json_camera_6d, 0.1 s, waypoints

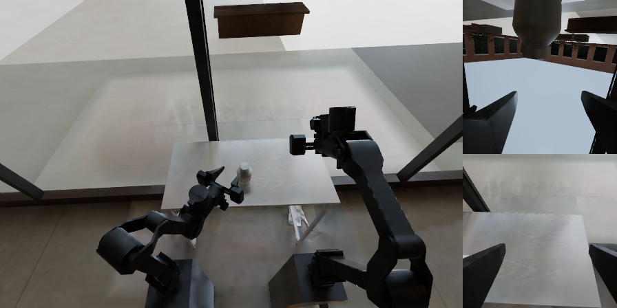R 268 -44 674, -2 -18 98, 100 -6 1, 86. L -4 69 757, 53 -64 56, -84 -34 42, 67. Camera 845, -3 -63 -78
{"right": {"position": [0.268, -0.044, 0.674], "rotation": [-0.056, -0.981, -0.185, 0.998, -0.059, 0.010], "gripper": 0.086}, "left": {"position": [-0.004, 0.069, 0.757], "rotation": [0.074, 0.693, 0.717, -0.844, -0.339, 0.416], "gripper": 0.067}}

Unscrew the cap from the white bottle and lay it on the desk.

{"right": {"position": [0.268, -0.045, 0.674], "rotation": [-0.057, -0.981, -0.185, 0.998, -0.059, 0.010], "gripper": 0.086}, "left": {"position": [-0.004, 0.069, 0.758], "rotation": [0.074, 0.687, 0.723, -0.846, -0.342, 0.410], "gripper": 0.067}}
